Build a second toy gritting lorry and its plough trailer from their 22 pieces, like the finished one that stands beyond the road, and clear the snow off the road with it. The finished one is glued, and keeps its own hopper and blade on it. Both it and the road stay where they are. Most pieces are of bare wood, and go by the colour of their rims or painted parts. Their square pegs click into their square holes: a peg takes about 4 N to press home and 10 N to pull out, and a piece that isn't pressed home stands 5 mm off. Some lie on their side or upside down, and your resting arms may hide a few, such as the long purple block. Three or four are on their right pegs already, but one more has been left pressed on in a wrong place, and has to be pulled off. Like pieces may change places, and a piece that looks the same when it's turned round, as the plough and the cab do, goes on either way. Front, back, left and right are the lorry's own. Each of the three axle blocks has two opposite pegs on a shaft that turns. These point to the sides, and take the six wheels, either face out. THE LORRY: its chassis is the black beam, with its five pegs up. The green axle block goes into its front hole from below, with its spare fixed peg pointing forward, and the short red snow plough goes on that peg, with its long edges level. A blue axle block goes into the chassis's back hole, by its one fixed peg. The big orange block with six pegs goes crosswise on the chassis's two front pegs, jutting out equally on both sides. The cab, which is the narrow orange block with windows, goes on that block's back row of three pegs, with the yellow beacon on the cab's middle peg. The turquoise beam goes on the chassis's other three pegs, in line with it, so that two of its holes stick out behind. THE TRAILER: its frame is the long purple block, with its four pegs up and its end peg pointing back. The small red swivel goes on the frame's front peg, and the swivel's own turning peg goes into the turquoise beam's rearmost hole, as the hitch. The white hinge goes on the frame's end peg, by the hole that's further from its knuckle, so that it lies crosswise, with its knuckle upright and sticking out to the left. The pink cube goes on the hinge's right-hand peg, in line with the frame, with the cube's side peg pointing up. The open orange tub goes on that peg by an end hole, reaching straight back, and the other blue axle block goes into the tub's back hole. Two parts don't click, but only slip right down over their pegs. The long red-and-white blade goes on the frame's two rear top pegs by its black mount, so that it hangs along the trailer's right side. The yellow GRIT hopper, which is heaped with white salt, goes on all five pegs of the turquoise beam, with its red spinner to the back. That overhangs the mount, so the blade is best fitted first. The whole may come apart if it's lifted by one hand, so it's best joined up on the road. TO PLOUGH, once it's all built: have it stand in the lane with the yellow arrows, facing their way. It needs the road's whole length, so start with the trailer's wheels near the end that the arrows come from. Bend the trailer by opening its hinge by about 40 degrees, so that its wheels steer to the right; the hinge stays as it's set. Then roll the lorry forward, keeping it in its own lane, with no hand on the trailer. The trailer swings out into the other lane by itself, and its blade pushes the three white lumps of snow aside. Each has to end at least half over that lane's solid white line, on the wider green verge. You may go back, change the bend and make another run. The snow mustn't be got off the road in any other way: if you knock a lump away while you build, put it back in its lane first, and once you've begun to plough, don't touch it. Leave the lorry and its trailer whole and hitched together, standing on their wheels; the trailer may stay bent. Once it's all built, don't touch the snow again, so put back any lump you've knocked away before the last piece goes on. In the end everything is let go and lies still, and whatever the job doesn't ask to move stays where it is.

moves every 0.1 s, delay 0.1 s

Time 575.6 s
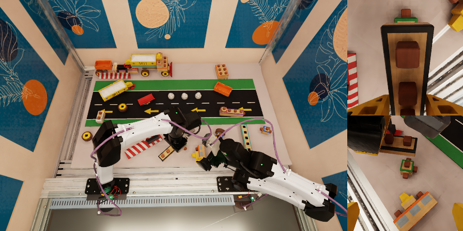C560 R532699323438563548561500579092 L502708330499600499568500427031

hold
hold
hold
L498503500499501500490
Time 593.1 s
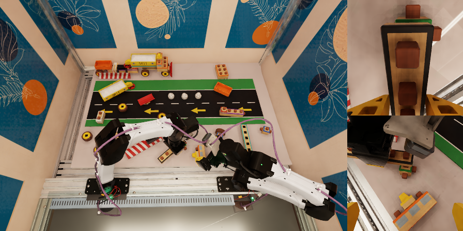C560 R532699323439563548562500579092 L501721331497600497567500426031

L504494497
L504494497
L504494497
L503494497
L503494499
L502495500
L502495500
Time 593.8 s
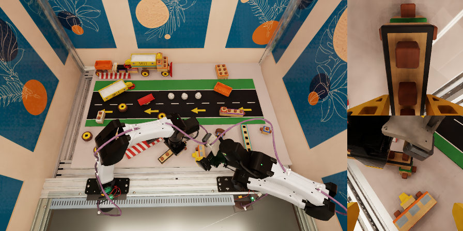C560 R532699323439563548562500579092 L502721330497600497567500425031

L502495500
L502495500
L502495500
L501495500
L501495500
L501495500
L501495500
L501496500
L500496500
L500497500
L500497500
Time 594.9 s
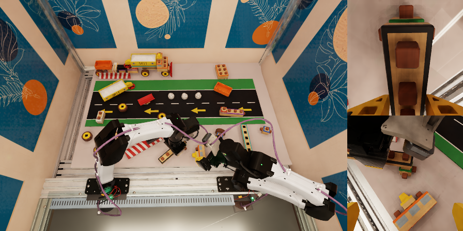C560 R532699323439563548562500579092 L502720330498600497566499425031

L500498500
L500498500
L500498500
L500501500
L501503500500499500490
L500503500
L500503500
L500503500
L499503499
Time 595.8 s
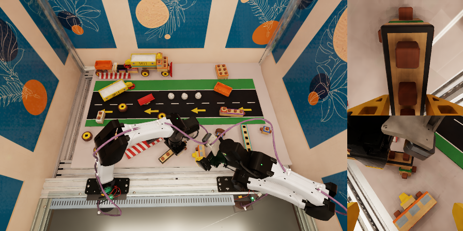C560 R532699323439563548562500579092 L502720330499600498567499426031

L499503499
L499503499
L499502500
L499502500
L499502500
L499502500
L499502500
L499502500
L499502500
L499502500
L499502500
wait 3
L499502500
L499503500
L500504500
L501504500
L501504501
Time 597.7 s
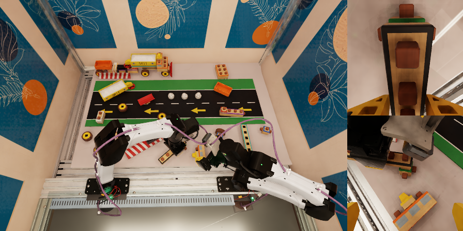C560 R532699323439563548562500579092 L502721330498600497567499426031

L501505501
L501506500
L500505501
L500504500
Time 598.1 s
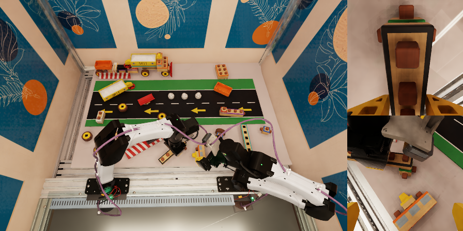C560 R532699323439563548562500579092 L502722330499600498567499426031

L500503500
L500503500
L500503500
L500503500
L500503500
L500503500
L500502500
L500502500
L500502500
L500502500
L500502500
L500502500
hold
hold
L500502500
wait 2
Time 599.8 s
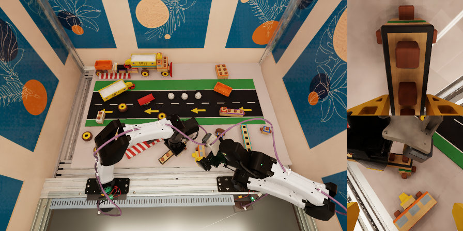C560 R532699323439563548562500579092 L502723330498600497567499426031

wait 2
L499504499
L498509499499500501490
L495511497498500502490
L493512495497500504490
L490514494496500505490
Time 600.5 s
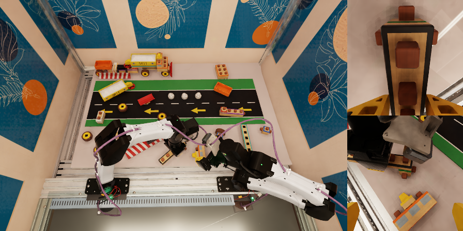C560 R532699323439563548562500579092 L502723330499600498567499426031

L488515492496500506490
L486516491495500507490
L484516490495500508490
L485516490496501509490
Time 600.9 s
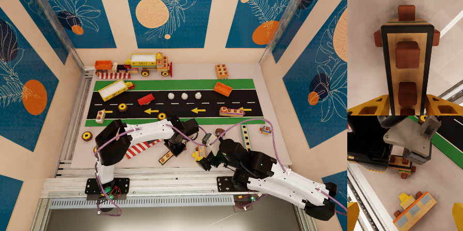C560 R532699323439563548562500579092 L502724330498600497567499426031

L485516490497501510490
L486515491495501510490
L486514492493500510490
L485515492492500508490
L483516491492500505490
L484517489495501505490
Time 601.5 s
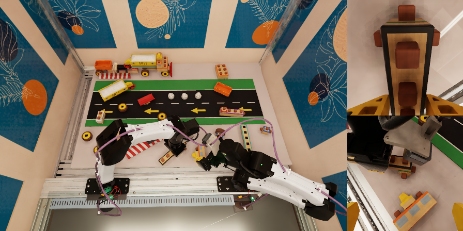C560 R532699323439563548562500579092 L502724330497600497567500426031

L483518488497501505490
L489512492497501504490
L495506497497500503490
L498502499498501502490
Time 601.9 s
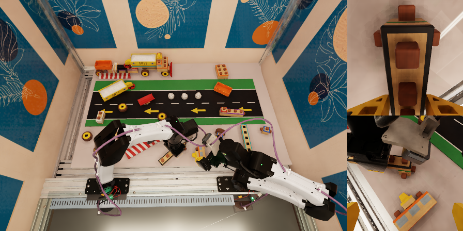C560 R532699323439563548562500579092 L501724330499600498567499426031

L501499501499501501490
hold
hold
hold
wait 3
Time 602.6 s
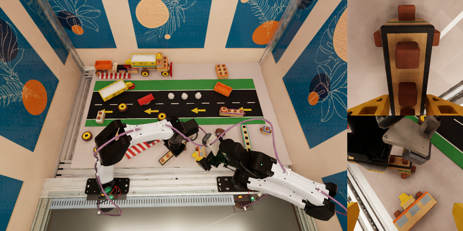C560 R532699323439563548562500579092 L502724330498600498567499426031

hold
hold
hold
R503493506501503502500 L501491500
R506486511503506504500 L501482500
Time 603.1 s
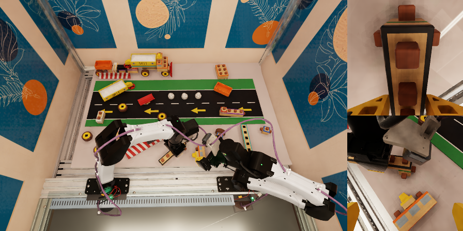C560 R532699323439563548562500579092 L502724330498600497567499426031

R512475519505511508500 L503475504501502497490
R515463523508514511500 L502470507503504496490
R519456524510515513500 L504475513506507493490
R520454521511514513500 L506479520509509490490
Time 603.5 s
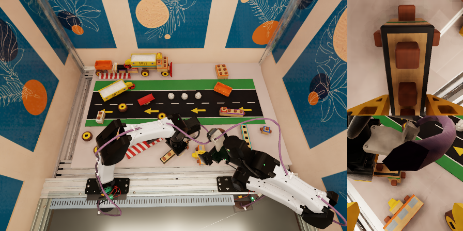C560 R537693330443556560573502568092 L504721331501600497564498423031

R516463516510510511500 L506481520509508490490
R515463512510509510500 L510482524511509487490
R517461511511510510500 L512482526513510485490
R515462509511508509500 L511483524513509486490
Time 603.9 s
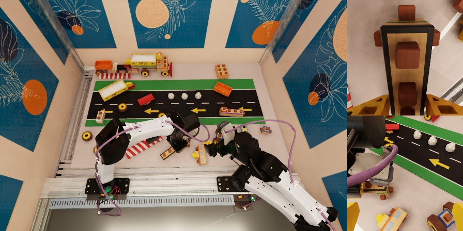C560 R543684336449547572583503556092 L506721335506600500556497417031

R518461508512509509500 L508488520512506488490
R518464506512509508500 L507492516510504490490
R516466504511507507500 L505494514509502492490
R514468502511506507500 L504493513509501493490
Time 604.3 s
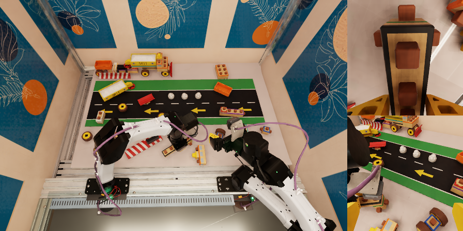C560 R550676338456537582589505546092 L507723338511599504550497414031

R512471502510505506500 L503493512508500493490
R509474499509503505500 L501493510507499494490
R507475499509502504500 L501492510507498495490
R504478498508501503500 L501490510507498495490
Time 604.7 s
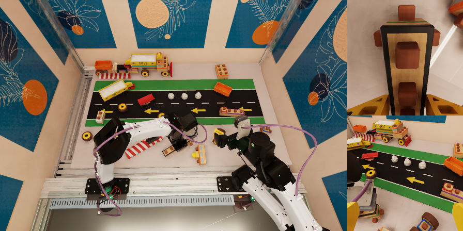C560 R554672339461532586592506539092 L508725338513599505549497413031

R504480498508501503500 L501490510506498495490
R505480498508501503500 L500491509506498496490
R507479498508502503500 L500491509506498496490
R506479498508502503500 L499491509506498496490
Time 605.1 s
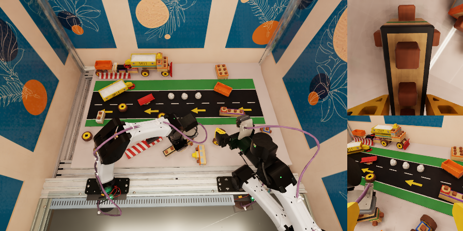C560 R555670340463530588593506537092 L508725338514599505549497413031

R503481497507500503500 L499491509506498496490
R502482497507500502500 L499491509506498496490
R502483498507500502500 L499490509506498496490
R502484498507500502500 L499490509506498496490
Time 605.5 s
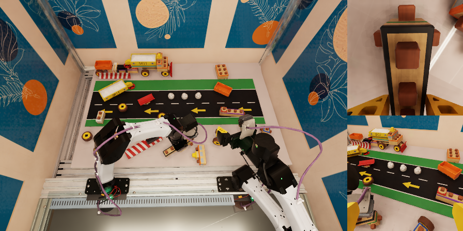C560 R556669339464528589593506536092 L508726338514599505549497413031

R502485498506500502500 L499489509506498496490
R502485498506500502500 L499489509506498496490
R502486498506500502500 L499489509506498496490
R502486498506500502500 L499489509506498496490
R502486498506500502500 L499488509506498496490
R501486498506500502500 L499488509506498496490
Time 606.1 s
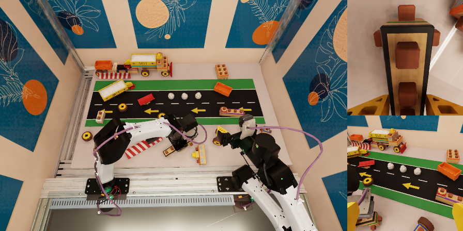C560 R556668340464528589593506536092 L508726338514599505549497413031

R501486498506499501500 L499488509506498496490
R501486498506500502500 L499488509506498496490
R501486498506500502500 L499488509506498496490
R501486498506500502500 L500487508505498497490
R503486498505500502500 L501488507505499497490
R503486499505501502500 L501492506504499498490
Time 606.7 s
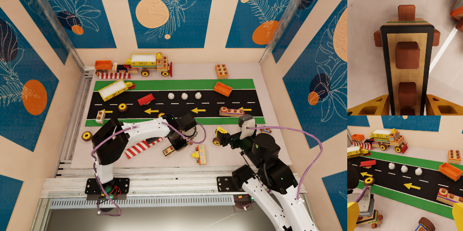C560 R556668339463528589593506537092 L508724339517598507550498413031

R503486498506501502500 L500495505503499499490
R500487497505499501500 L500496504
R501488498505500501500 L499496504
R502487499505501501500 L499496504
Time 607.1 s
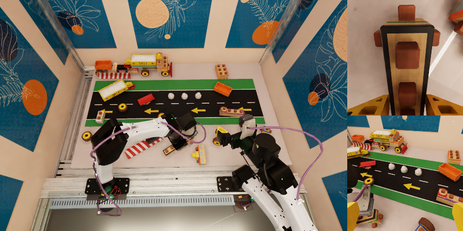C560 R556668339463527589593506537092 L508724339517598508550498413031

R503488499505501501500 L499496504
R504488499505501502500 L499496504
R504488499505502502500 L499496504
R503488499505501501500 L500497503
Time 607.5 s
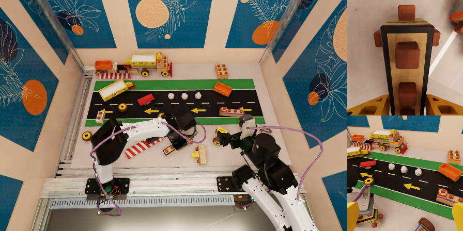C560 R556668340464527589593506535092 L508724340517598508550499413031

R501488498505499501500 L500498502
R503488499505501502500
R502488499505500502500
R500488498505499501500
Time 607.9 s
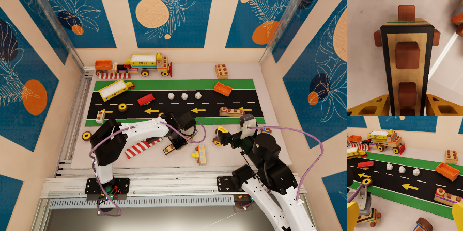C560 R557668340465527589593506535092 L508723340518598510550499413031

R500488497505499501500
R500488497505499501500
R501488498505499501500
R501488498505500502500
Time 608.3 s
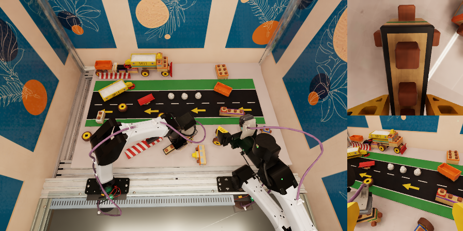C560 R556668339464527589593506536092 L508723340518598510550500413031

R501488498505500501500
R501488498505500501500 L500502501
R502488499505500502500 L500505502
R504488499505501502500 L500505502
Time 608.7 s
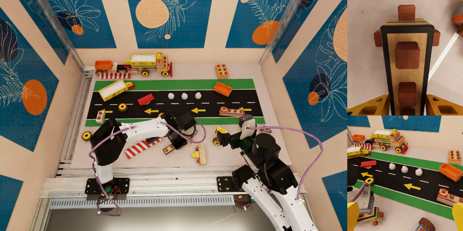C560 R556668339463527589593506537092 L508723340518598510550500413031

R503488499505501502500 L500507502
R500488497505499501500 L500509502
R499488497505499501500 L500510502
R500488498505499501500 L500510501
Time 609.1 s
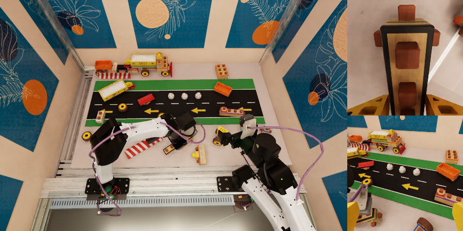C560 R556668339463527589593506536092 L508724341518598510550500414031

R502488498505500502500 L500509501
R503488499505501502500 L500508501
R502488498505500501500 L500507501
R501488498505500501500 L499507501
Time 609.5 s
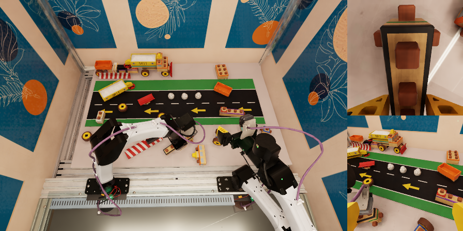C560 R556668339464527589593506536092 L509725341519598511550500414031

R501488498505500501500 L499507501
R502488498505500502500 L499507501
R503488499505501502500 L499507500
R502488499505501502500 L499507500
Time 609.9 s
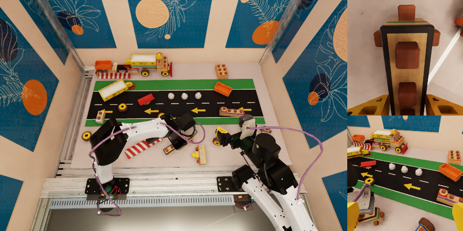C560 R556668339464527589593506536092 L509725341519598511551500414031

R501488498505500501500 L499507500
R502488498505500502500 L499507500
R503488499505501502500 L499507500
R503488499505501502500 L499507500
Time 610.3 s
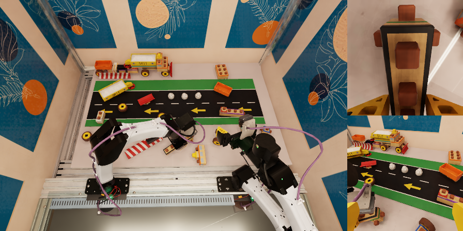C560 R556668339463527589593506536092 L509725341519598511551500414031

R502488498505500501500 L499507499
R502488498505500501500 L499507499
R502488498505500501500 L500506499
R502488498505500501500 L500505499
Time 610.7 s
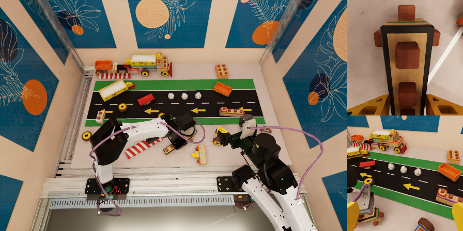C560 R556668339463527589593506536092 L508725341519598511551500414031

R502488498505500501500 L500505499
R501489498505500502500 L500504499
R500491499504500501500 L500504499
R499495500 L500503499
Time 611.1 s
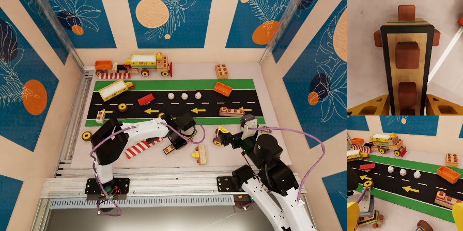C560 R557666339463524590593506536092 L508726341518598510551500414031

R500497500 L500502499
R501498501 L500502499
R503498501
R503498501
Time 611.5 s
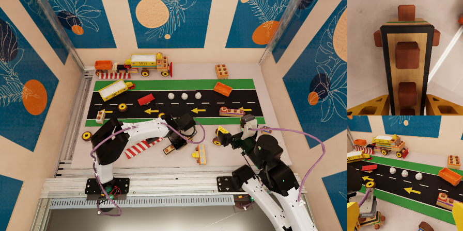C560 R556665339462524589592506538092 L508726341518598510551500414031

R502498501 L500502499
R501498501
R502498501
R502498501
R502498501
R496500504497498494500 L500500500500500500535
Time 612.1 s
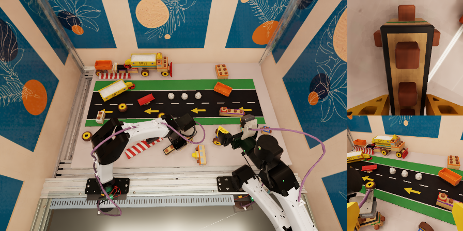C560 R556665339462523590592506538092 L508726341518598510551500414031

R489502507493495488500 L500500500500500500535
R483506510490491482460 L499492499500500500529
R479517511486489477460 L497484498
R479524509485488475470 L492472500500499500500
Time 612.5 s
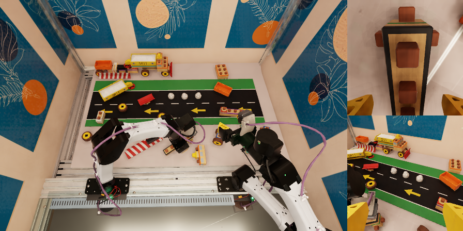C560 R552662342460531586590497543053 L508726341518598510551500414064

R477525505485487475489 L488459504501497499500
R480524503487487477495 L481452513503494496500
R483524502488489478500 L476447522505491493500
R488522501490491481500 L475452523505490493500
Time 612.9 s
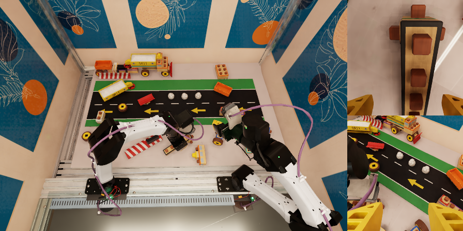C560 R544665344457548576582485556043 L504719345519597513555500417064

R487521500490491481500 L472460522505490494500
R488521500491491481500 L470465519505490495500
R489521500491491481500 L467467519505489495500
R490522500491491481500 L462470518505488495500
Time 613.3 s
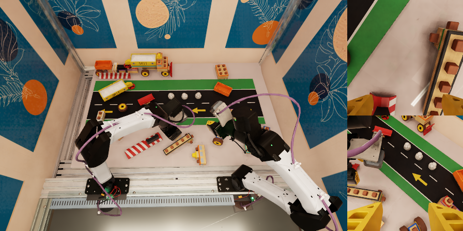C560 R538667346456559568572478566043 L497710354524595520565500424064

R490522499491491480500 L459474517504488496500
R489522498491491481500 L460477516504488497500
R489523498492490481500 L460481515504488497500
R490524497492490480500 L459484513503487498500
